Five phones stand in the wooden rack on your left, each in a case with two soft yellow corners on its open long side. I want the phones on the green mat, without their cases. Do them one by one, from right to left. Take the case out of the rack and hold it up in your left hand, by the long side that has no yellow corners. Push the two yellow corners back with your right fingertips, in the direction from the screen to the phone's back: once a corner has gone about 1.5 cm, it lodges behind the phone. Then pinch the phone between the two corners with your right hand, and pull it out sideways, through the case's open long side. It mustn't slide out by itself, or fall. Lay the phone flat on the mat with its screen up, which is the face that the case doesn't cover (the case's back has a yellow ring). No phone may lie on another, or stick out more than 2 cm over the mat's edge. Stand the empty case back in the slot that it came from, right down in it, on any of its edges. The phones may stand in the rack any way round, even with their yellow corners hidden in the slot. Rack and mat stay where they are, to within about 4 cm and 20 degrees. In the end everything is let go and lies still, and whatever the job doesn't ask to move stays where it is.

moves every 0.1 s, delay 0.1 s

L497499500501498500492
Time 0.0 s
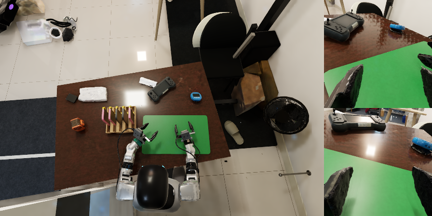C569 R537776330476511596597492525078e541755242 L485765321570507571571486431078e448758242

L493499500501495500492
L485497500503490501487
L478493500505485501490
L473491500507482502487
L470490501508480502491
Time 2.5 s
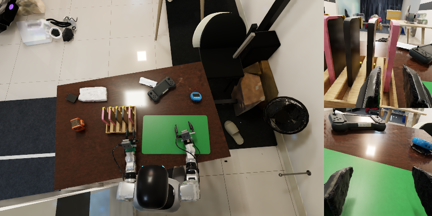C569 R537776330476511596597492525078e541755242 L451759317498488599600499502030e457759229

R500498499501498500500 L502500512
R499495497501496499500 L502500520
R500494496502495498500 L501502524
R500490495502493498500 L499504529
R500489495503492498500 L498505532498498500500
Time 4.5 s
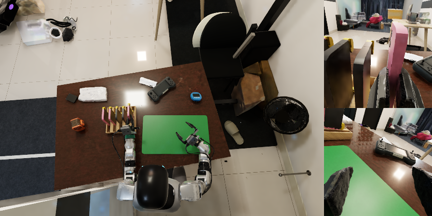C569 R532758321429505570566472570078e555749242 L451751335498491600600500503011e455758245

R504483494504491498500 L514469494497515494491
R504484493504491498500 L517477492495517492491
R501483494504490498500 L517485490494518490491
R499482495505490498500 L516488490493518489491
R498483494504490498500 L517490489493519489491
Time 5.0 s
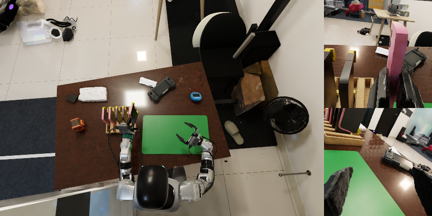C569 R530751318418505557552466578078e558747244 L456743333519500598598490481011e451758245

R496484494504490498500 L517489489493519489491
R493483494504490498500 L517487489493519489491
R492484495504490498500 L517487490493519489491
R491484495504490498500 L517488489493519489491
R491484495504490498500 L517488489493519488491
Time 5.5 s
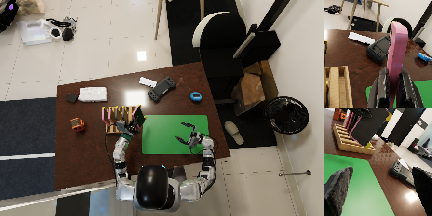C569 R524745315409506542536459584078e559745247 L463742329546509588586472458011e446756248

R491484494504490498500 L516490489492518488491
R491483494504490498500 L515490490492518488491
R491483495504490498500 L515490489492519488491
R491483495504490498500 L515489489492519488491
R492485495504491498500 L515489489492519488491
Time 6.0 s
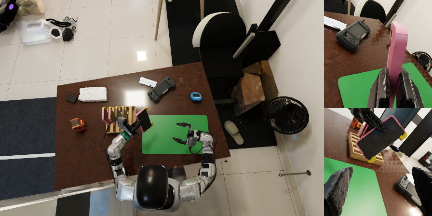C569 R518740312404508527520454586078e560743251 L470740326567513573569455444011e442752254

R493485495503491498500e507488509 L515489489492519488491
R495487497503493499500e508487509 L515489489492518488491
R495488497503494499500 L516489488492519487491
R497490500502497501500 L516488488492519487491
R500491501501498501500 L515488489492519487491
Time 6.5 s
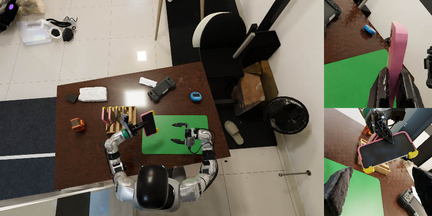C569 R513735308402512512505449586078e562739255 L477739322587510548542435436011e440747260

R502493502 L515488488491519487491
R503494503 L514488489491519488491
R504495503e506493501 L514487489492518488491
R504495503e507492501 L512488491493516489491
R504494504501502502500 L508490493494512491491
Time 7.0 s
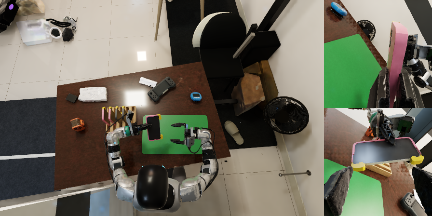C569 R512735308401513510502449586078e562738256 L485737318598501521514422439011e439742266

R502495503 L505491495496509492491
R502497503 L504490496497508492491
R502497502 L504489497497508492491e498489507
R501498501 L504489498498507493491e498489507
L504487497498506492491
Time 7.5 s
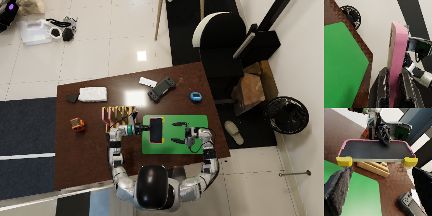C569 R513733309401511511504449586078e563737256 L489737315600496507500416446011e440738270

L504486497499506492491
Re504494501 L501486500500504493491
Re504494501 L499488501501501495491
L498490502502500496491
L498489502502499496491
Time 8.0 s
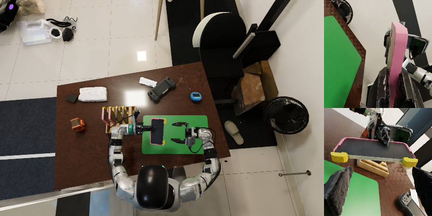C569 R513733309401511511504448585078e564735256 L491737314600492500494414449011e440736272

L498489502502499496491
L498490502502499496491
L499493501
L500495501
L500497501
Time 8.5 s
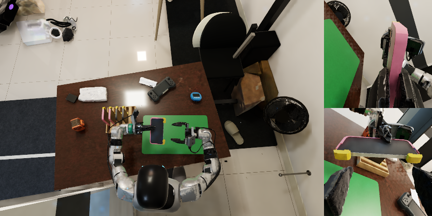C569 R513733309401511511504448586078e564735256 L490735314599489501491415448011e440736272

hold
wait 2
R488497492499499500500
R476494484498498499500
R475495482498498499500
R478500488
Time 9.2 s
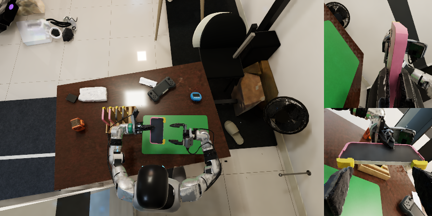C569 R509732306401511511504449586078e565735254 L490734315599489501491415448011e440736272

R480504493
R487509499
R494512502
R500517508
R501519509
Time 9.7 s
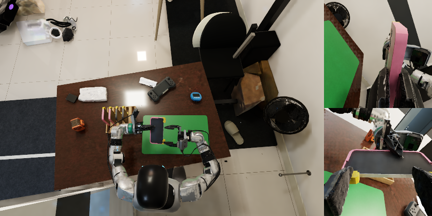C569 R503734305401510510504450587078e564736254 L490734315599489501491415448011e440736272

R501519508
R501516506
R499495494
R497476482
R496469496
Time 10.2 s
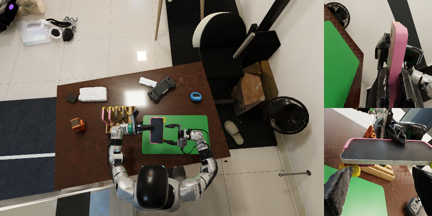C569 R503737306401512511503450587078e562738256 L490734315599488501491415448011e440736272

R497470518
R500480528
R503497519
R503508511
R502514509
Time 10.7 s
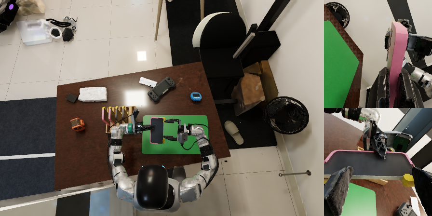C569 R503728312401511510503450587078e562734261 L490734315599488501490415448011e440736272

R502517510
R502517509
R502516507
R500508501
R499502495
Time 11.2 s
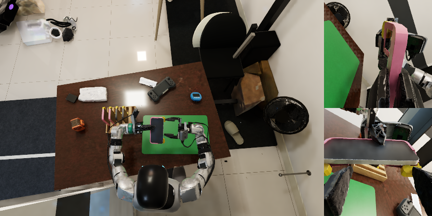C569 R504734316401510511504450587078e558735263 L490734315599489501491415448011e440736272

R499500491500499498460
R499501490499499499460
R499503490499499499472
R499502490500499500491
R499502491
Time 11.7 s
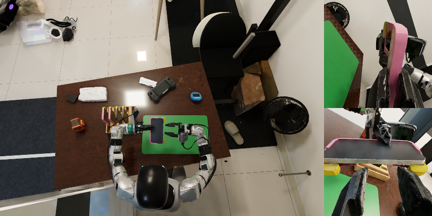C569 R504734313401511510503451587036e560736261 L490734315599488501490415448011e440736272

R499502491
R499501494
R499500497
hold
hold
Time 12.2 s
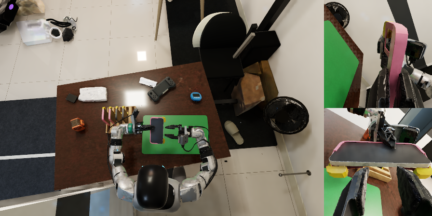C569 R504734310401511510503450587035e562736258 L490734315599488501490415448011e440736272

hold
R500501499500508499500
R501501499500516499500
R500499499523511496500
R497495500546502491500
R499497501560497487500
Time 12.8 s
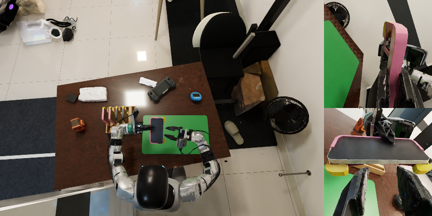C569 R505734310404512524512439578035e563737254 L490734315599488501491415448011e440736272

R501501499562497485500
R501503498562496485500
R502505497561496484500
R503506498560497483500
R505509499559498482500
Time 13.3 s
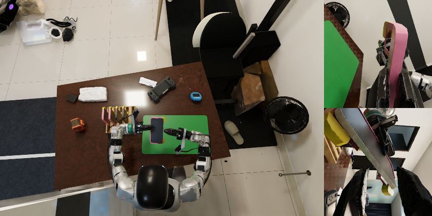C569 R502729307404504527495400494035e555741260 L490734315599488501491415448011e440736272

R499512502539492486500
R488509503524484492500e513477514
R481509501510486495500
R480509499500493499500
R487506499499498500484
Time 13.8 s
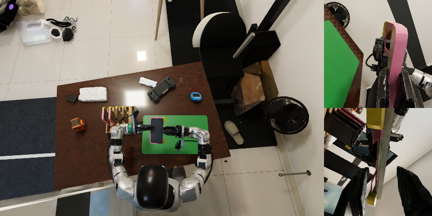C569 R499732306401505516487414450035e556736264 L490734315599488501491415448011e440736272

R493503500500499500484
R496501500500499499479e505495500
R497501500500499500485e505495500
R497500499499499501494
R497501500
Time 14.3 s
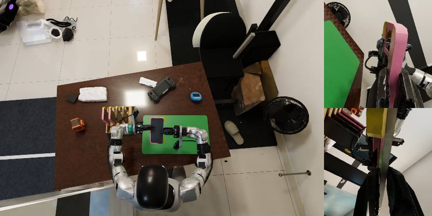C569 R497732306401506514488414450008e556736265 L490734315599489501491415448011e440736272

R497500500
R498501500
hold
hold
hold
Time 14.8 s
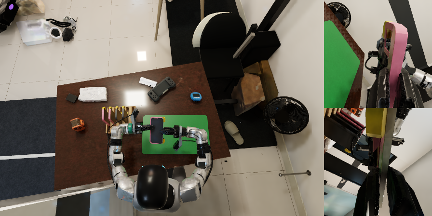C569 R497733306401505515488414451008e556736265 L490734315599489501492415448011e440736272

hold
R502500500
R505500499
R511500499
R516500499e517488495
R522500499e520484493
R524500498
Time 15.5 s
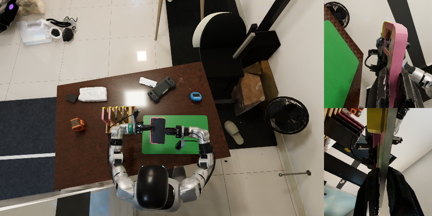C569 R501732305401506514488414450008e559733264 L490734315599488501490415448011e440736272

R527499498 Le495496500
R533499498 Le495496500
R539500498500502499492
R542500498500501499492e517476491 L500502501
R532499499501501500493e513478494 L499502501
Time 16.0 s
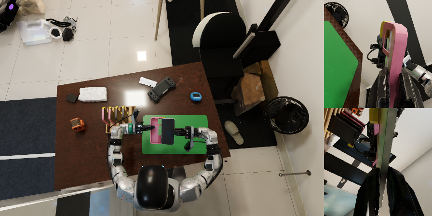C569 R514731304401506514488414451007e566727261 L491734314599488500490416447011e439735272

R517500500500502500493 L497502502500497502491
R504499499499501503493 L496504503502495503491
R503499501498503501493 L492505505504491506491
R503502502497505500493 L489505508507487508491
R503505503495507499493 L486504509509484509491
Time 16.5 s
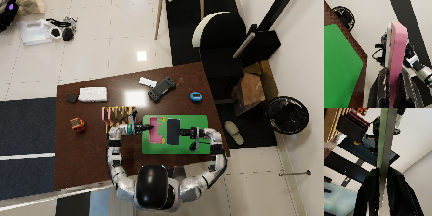C569 R520734304402509517484413454007e569723259 L489735316599492507497417445011e438736270

R503503505495508499493e505494495 L485504510510482509491
R502504506494508499493e504495496 L484503511510481509491
R499507506493509499493 L484502512510481509491
R494509506493509500493 L484502512510482509491
R491507506493509500493 L485503511510482509491
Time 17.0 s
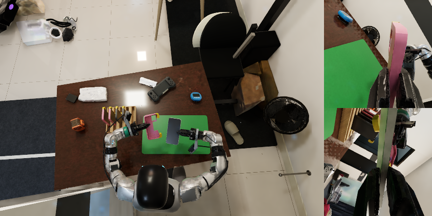C569 R520740306405516527475409466007e570723257 L481736319595503532524427437011e434742262

R488505508494509500493 L485504511510481510491
R487505509494509499493 L484504511510481510491
R486506509494509499493 L483504511510481510491
R485506510494510499493 L483506512510481510491
R485506510494510500493 L483506512510481511491
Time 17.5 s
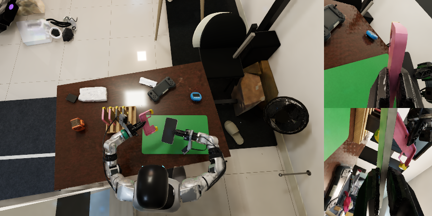C569 R513747309410525536466408482007e569728256 L475737323582508557550441437011e434746256

R485506511494510500493 L482506512510480511491
R486506511495510500493 L482506511510480511491
R486508510494510499493 L482506510510480511491
R486510509493510499493 L482506510510480511491
R485510509493509499493 L483507510509481511491
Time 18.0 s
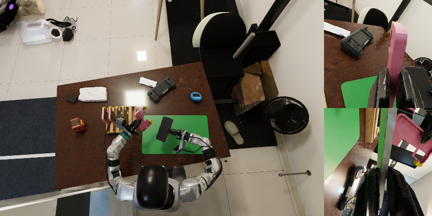C569 R506753314417534545461408498007e566733256 L467738327561508579574459447011e437751250

R485510509493509499493 L484508510509481511491
R485510509493510498493 L484508509509481512491
R485509509493510498493 L484508508509481512491
R486510509493510498493 L484507508509481512491
R486511508493509499493 L485507508509481511491
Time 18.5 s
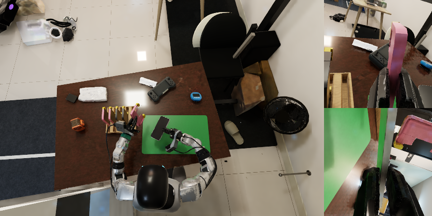C569 R499760318426544551457411515007e560738257 L460740331536502593591476466011e441754246

R485511509494509499493 L484508508509481511491
R485510509494509498493 L485510507508482512491
R487510509494509497493 L486510506508482512491
R493506507497506498493 L492508503505488509491
R495504506498505499493 L495510501504491506491
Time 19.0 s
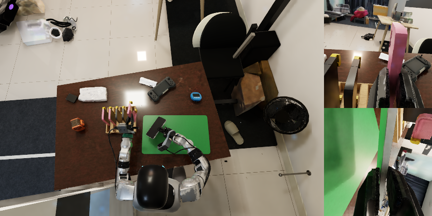C569 R493767321435552554457415531007e554743259 L453742334510493599599493490011e446757245

R496502506499504499493 L497511500503493505491
R494501505 L498512500502493505491
R496500505500502500493 L499510500502495504491
R497499503 L501506500501497503491
R497497503501501500493 L503506499501498503491
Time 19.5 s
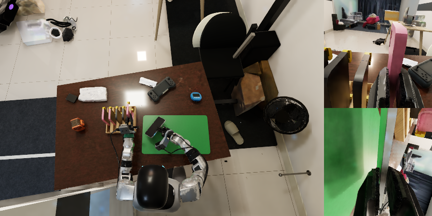C569 R491769322438556555457417536007e551744259 L451745335499489599600497500011e449757245

R497497503 L504508498
R496497503501501500493 L503509498501498502491
R497497503 L503509498
R498496502 L504506498
R498496502 L505503498
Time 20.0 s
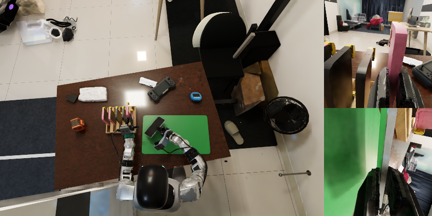C569 R491770323440557556457418538007e550744260 L450748335496489599600498504011e450758246

R498495502 L506501498
R498495502 L506501498
R498496501 L506501498
R499497501 L506501498
R499497501 L505501498
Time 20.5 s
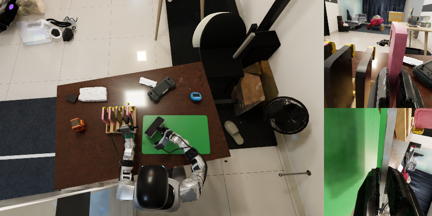C569 R490770323440557556457418537007e550744260 L450749335496488599600499504011e450758246

L502501498
hold
hold
hold
hold
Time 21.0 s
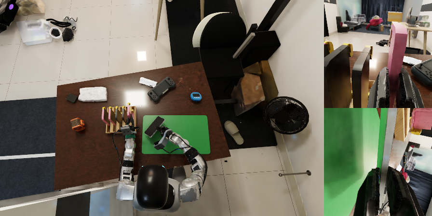C569 R490769323439556556458417537007e550744260 L451749335497488599600500503011e451758245

R500506500 L499506500500499500491
R500513500 L498512500
R501518500 L498520500
R501518498 L499522501
R501514498 L500521501
R500510498 L500518501
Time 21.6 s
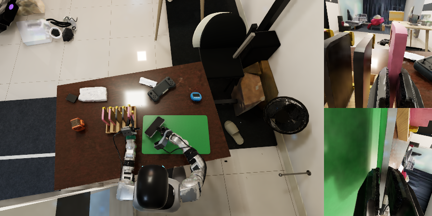C569 R490773324439555557458416536007e549745260 L451755334495488599600499505011e452758245

R500508498499500499514 L499513501
R500506498 L499508501
R502505497498500499516 L499504501500499500514
R503505496498500499507
R505505494498500499519
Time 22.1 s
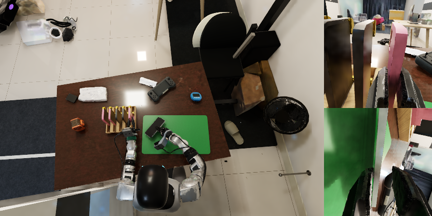C569 R490774324439555557458416535024e549745260 L451760334495488599600500505017e453758246

R506505493498500499517 L499500502500500500494
R509504491498501499511 L500500501
R511504490 L500500499500500499504
R513502489 L500500492500500499509
R514500490 L500500487500500500507
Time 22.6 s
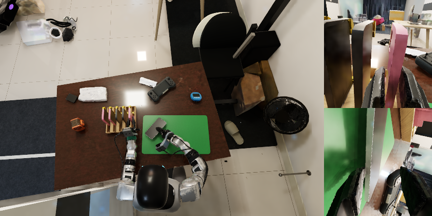C569 R493775321439555557458417536044e552745257 L451759334495488599600500505022e453758246

R512493490 L501500481
R510487491 L503499478
R506480494 L499498481
R504479497 L496498488
R503481498 L493499492
